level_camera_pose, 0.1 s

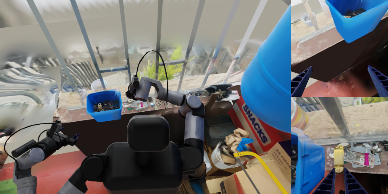R -86 986 665, -29 83 47, 96 23 19, 17. L -444 964 404, 26 59 76, 94 4 -34, 103. Camera 1155, 0 83 56, 100 0 0
R478747416471583547596523519017 L389741351526559576594504466103

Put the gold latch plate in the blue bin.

R465739415455580540589537527003
